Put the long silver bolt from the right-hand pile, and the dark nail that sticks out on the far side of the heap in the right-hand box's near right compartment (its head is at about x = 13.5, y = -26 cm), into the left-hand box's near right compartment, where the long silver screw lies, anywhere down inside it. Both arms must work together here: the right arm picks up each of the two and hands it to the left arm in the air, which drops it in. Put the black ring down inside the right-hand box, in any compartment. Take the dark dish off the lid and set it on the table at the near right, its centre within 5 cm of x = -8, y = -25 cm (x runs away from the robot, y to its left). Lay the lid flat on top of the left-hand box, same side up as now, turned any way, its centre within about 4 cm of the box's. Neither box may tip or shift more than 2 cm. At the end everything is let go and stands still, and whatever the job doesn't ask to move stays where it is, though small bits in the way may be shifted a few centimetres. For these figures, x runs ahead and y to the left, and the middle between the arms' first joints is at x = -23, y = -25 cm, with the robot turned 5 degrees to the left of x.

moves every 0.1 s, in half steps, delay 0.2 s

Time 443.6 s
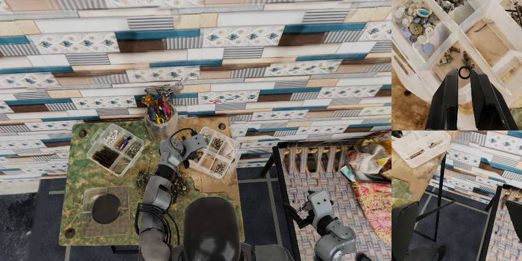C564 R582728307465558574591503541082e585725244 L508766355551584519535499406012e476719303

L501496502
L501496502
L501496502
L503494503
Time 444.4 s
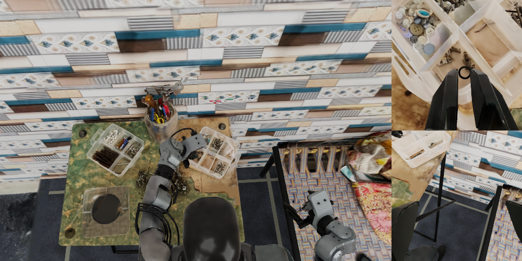C564 R582728307465558574591503541082e585725244 L508766356551584519535499406012e476719303

hold
hold
L499498502500500500514
L498500501500500500505
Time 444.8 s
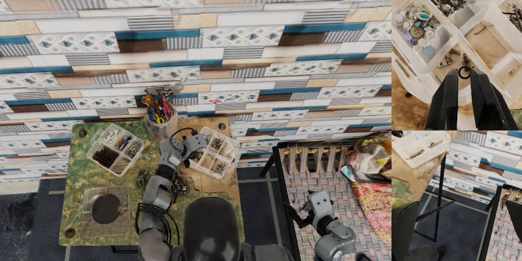C564 R582728307465558574591503541082e585725244 L508766356551584519535500406012e476719303

L498500501
L502496501
hold
hold
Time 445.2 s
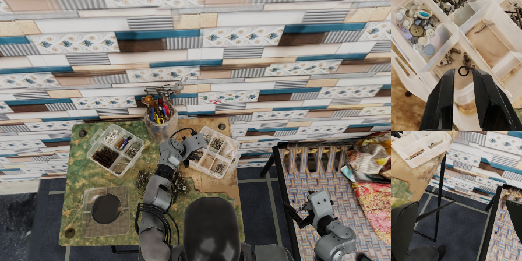C564 R582728307465558574591503541082e585725244 L508766356551584519535500406017e476719303

hold
L494458500
L490418497
L468428489502504501500
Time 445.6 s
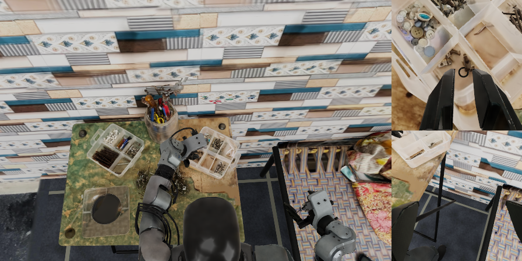C564 R582728307465558574591503541082e585725244 L508764356551584519535500406017e474718303

L449458480502508499500
L444484477502508499500
L442492476503508497500
L440494478503510495500
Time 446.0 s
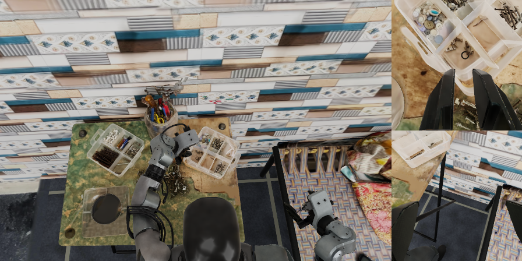C564 R582728307465558574591503541082e585725244 L498756353550584518534500406017e466718301

L440496478503510495500
L440494478504512493505
L435496478504510493505
L437496481503510495500
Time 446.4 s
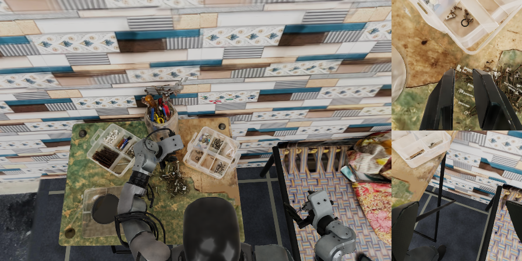C564 R582728307465558574591503541082e585725244 L487756349552584517530501405017e458719297

L434500476503504495500
L431500473
L433500472503496495500e459488466
L440498469503486495500e455488453
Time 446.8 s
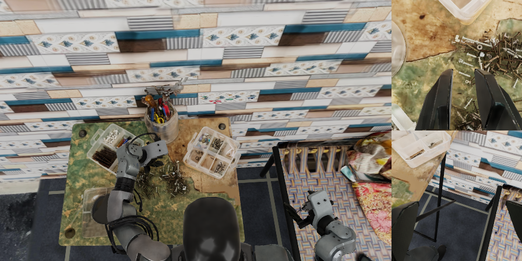C564 R582728307465558574591503541082e585725244 L475757345554583515526501403021e451719291

L438506461502474494500
L463504467502478494500
L470496473505470495500
L468496471505462495500
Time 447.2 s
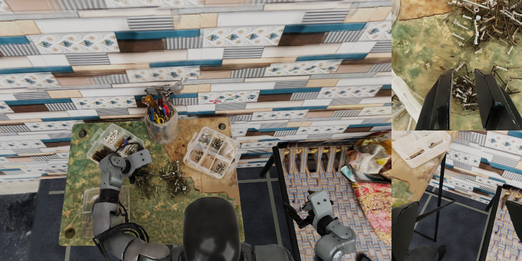C564 R582728307465558574591503541082e585725244 L463759337552583520535501406021e443718282

L468498465503456497500
L476492473505454495500
L480492476505454497500
L480494474502454499500
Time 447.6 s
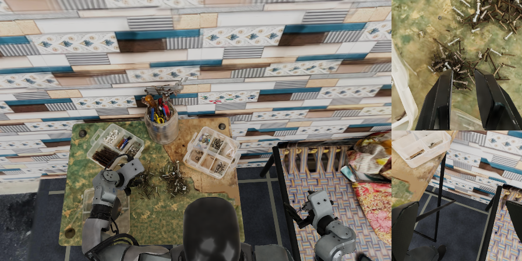C564 R582728307465558574591503541082e585725244 L457761330547582531554500416021e438718271

L482492474502454499500
L482494474502452499500
L484496475504452499500
L483498473502452501500
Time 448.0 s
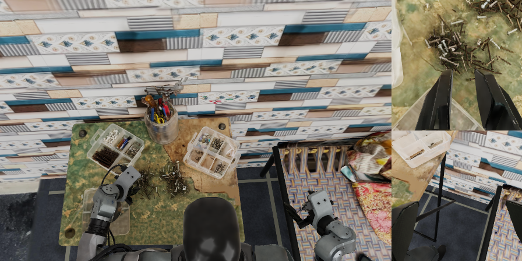C564 R582728307465558574591503541082e585725244 L455762325537582543575500434021e437718262

L481500470499454502500
L480502468499454502500
L479504463498454501500
L479506461498454501500
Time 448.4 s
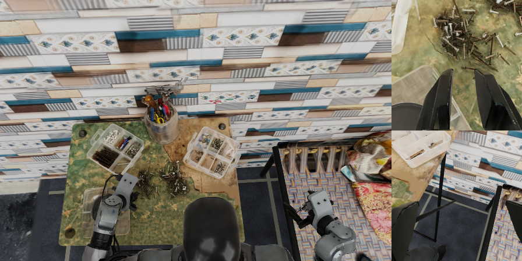C564 R582728307465558574591503541082e585725244 L454763320524582553590500457021e439724255

L483504471497470503500
L483506471495472503500
L483508471495472503500
L487510470496472501500e519518482
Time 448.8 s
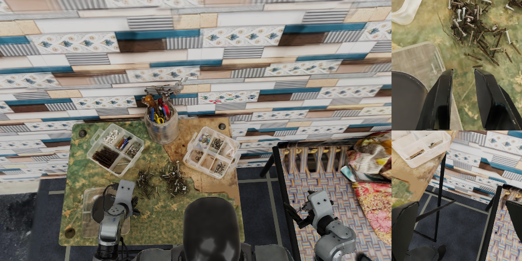C564 R582728307465558574591503541082e585725244 L451763316510581557598501481021e445732251

L489506478497482503500e503498482
L493506480496486499500
L494506484499484498500
L491508479496482499500
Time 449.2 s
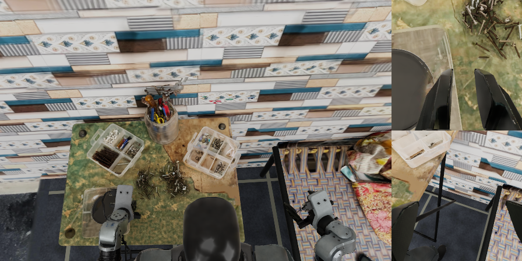C564 R582728307465558574591503541082e585725244 L450764313503582557600502492021e448734250

L493508480496484501500
L493506480496484501500e506502485
L495508480496486499500e499494481
L500506485497492497500
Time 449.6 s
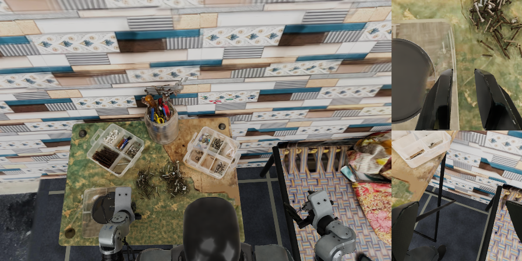C564 R582728307465558574591503541082e585725244 L449764311496582557600503503021e450737249

L498506491
L498506491
L498506491
L498506491
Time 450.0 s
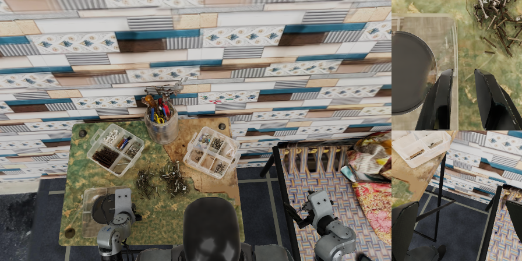C564 R582728307465558574591503541082e585725244 L449764310495582557600502506021e450736248

L498508491
L498508491
L498508491
L496508491
L498508491
L498508491
L496508491
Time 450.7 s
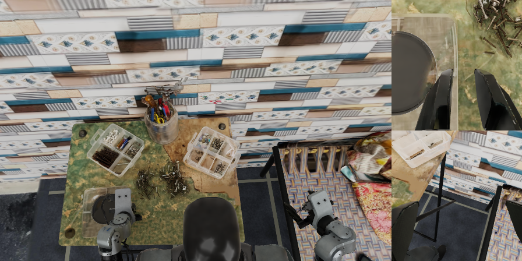C564 R582728307465558574591503541082e585725244 L449764310495582557600502506021e450736248

L496508491
L496508491
L496508491
L496508491
L496508491
L498506493
L498506493
L498506493
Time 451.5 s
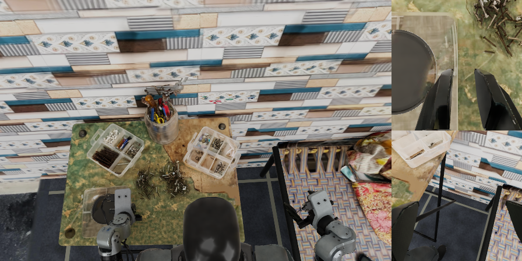C564 R582728307465558574591503541082e585725244 L449764310495582557600502506021e450736248

L500504494
L498504493
L498506493
L500504494
L498504493
L500504494
L500504494
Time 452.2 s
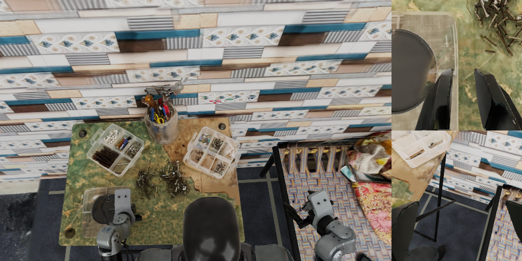C564 R582728307465558574591503541082e585725244 L449765310495582557600502507021e450736248

L497510495
L497514497
L495516497498496499500
L495512497
L495512497e482476481
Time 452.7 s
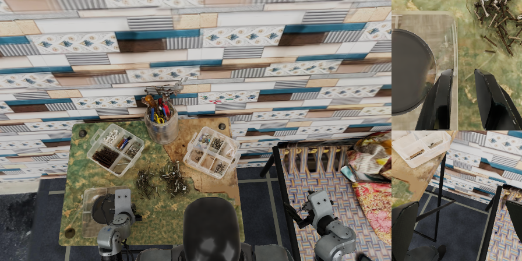C564 R582728307465558574591503541082e585725244 L449766310495582557600502507021e449735247

L495516495e477472477
L499518496
L504512501
L496510499
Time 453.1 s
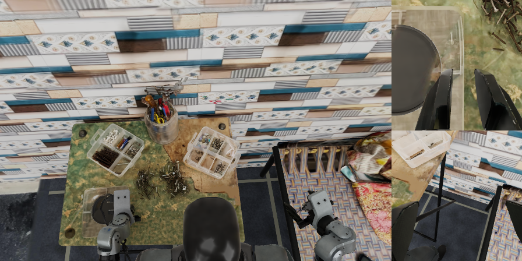C564 R582728307465558574591503541082e585725244 L448767310494583556600502508021e448733245

L493514496
L493516496498496501500
L493518494
L493518494e496492491
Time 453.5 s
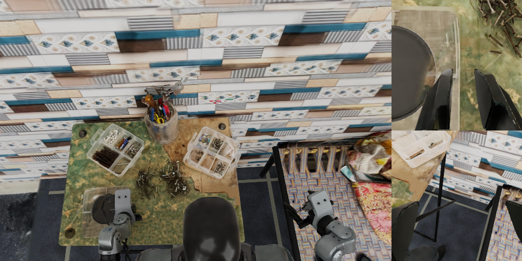C564 R582728307465558574591503541082e585725244 L448769311495582557600501508021e447733244

L496516493e496492491
L498514493
L497512495
L496514493
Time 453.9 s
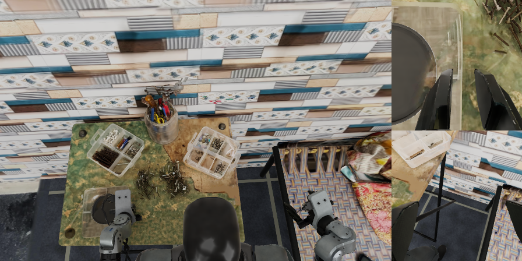C564 R582728307465558574591503541082e585725244 L448771311494582557600502509021e447732244

L496514493
L498514493
L498514493
L498514493
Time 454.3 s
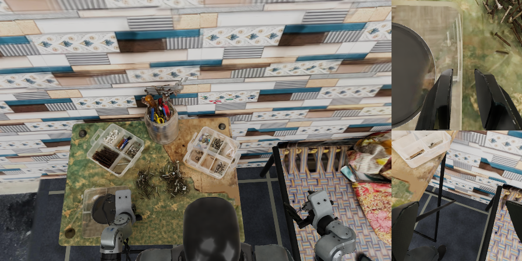C564 R582728307465558574591503541082e585725244 L448772311494582557600502508021e447732244

L496514493
L498510491498498499480
L500500500500500500480
L500500500500500500492
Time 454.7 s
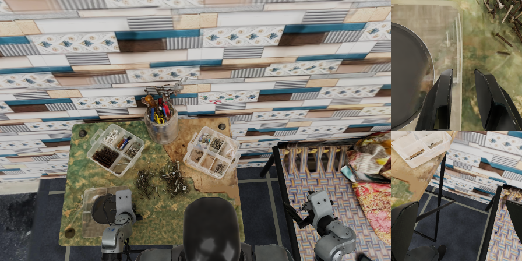C564 R582728307465558574591503541082e585725244 L448773312493581558600502509015e448733244

L499504496
L499504496
L500504494
L500504494
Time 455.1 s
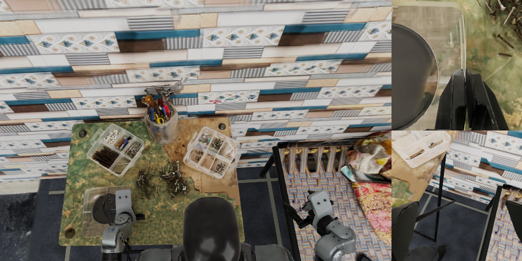C564 R582728307465558574591503541082e585725244 L448773312493581558600502509002e448733244

L500504494
R491502502499496502500 L500492494
R482506506499494502500 L500480494
R473508507499492504500 L499470496
R476508504499492502500 L498470499
R476508504499492504500e504492493 L503476490500512500499
R471508507499490504500e506490491 L509478482500522500499
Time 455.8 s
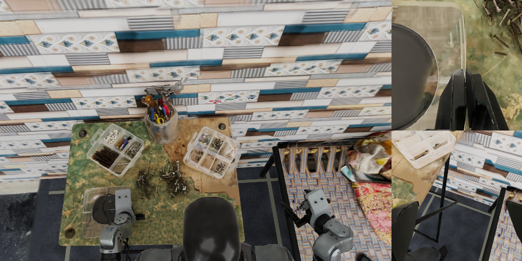C564 R579729308462557572590505544082e585726245 L448770312494582557600502509002e447732244

R467508508499488504500 L512478480501524502499
R469508508499488504495 L513484481504526501499
R467510508497488503495 L513490481504530501499
R469508508499488502500 L511492482503530503499
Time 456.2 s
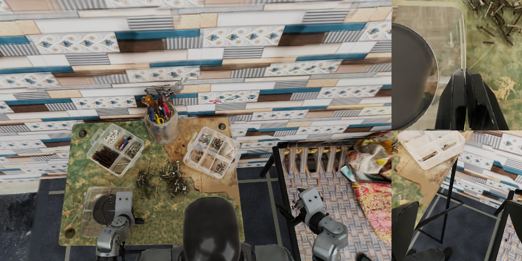C564 R575730309457557570587507548081e585725244 L451767308502583556600500497002e445728242

R469508506498490501500e505496503 L512492485506530502499
R467510506499488504500e506494502 L515494481504532501499
R465508505499488504500 L515496481503532503499
R467508508499488504500 L515494481503532503499
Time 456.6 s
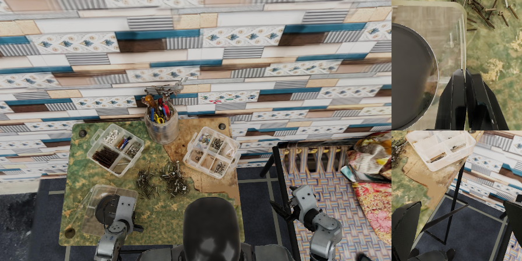C564 R570732311452557567584509553077e585726246 L453767304512582556598500479002e443722237

R467510508497490503500 L518496478504534501499
R469510506497488503500 L516496479504532501499
R469510506499488504495 L516496479504532501499
R467510506499488504495 L514498477504532501499
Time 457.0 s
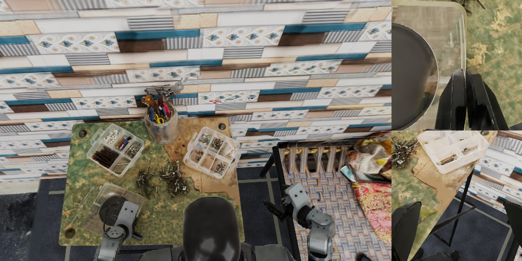C564 R564734312446556563580512559077e586726248 L457766298525582552591499458002e442715233

R471508509499490504500e507494506 L513498476501530502499
R469510508499490504500e509492506 L513500476501530502499
R465508507498488506500 L515500475502532501499
R469508506498490506500 L513500475502532501499
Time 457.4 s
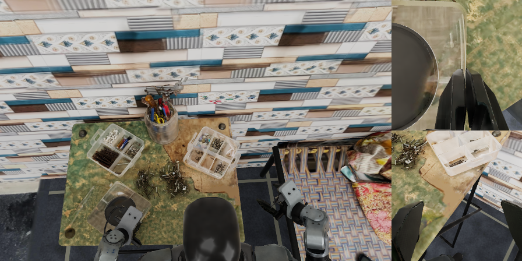C564 R560735314442556559577513563073e586727249 L460766295533581548582500443002e442712231

R469508506499488504500 L513500475501532502499
R469510508499488504500 L514500473499532502499
R471508509499490504500 L514502473499530502499
R471508509499490502495 L514502471500532500499
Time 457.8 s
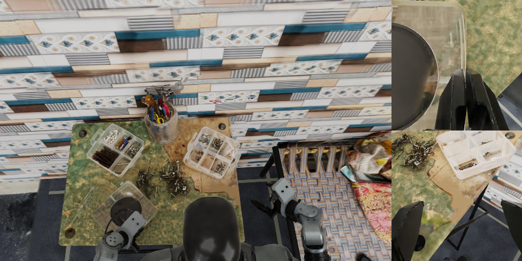C564 R554737315436554555572516567073e586727251 L463766290542581541570500428002e442709230

R471508509499490502495e504496516 L515502469500532500499
R471510507499490504500e505496514 L514502471500530500499
R469508506498488506500 L514502471500532500499
R467506508498488506500 L515502469500532500499
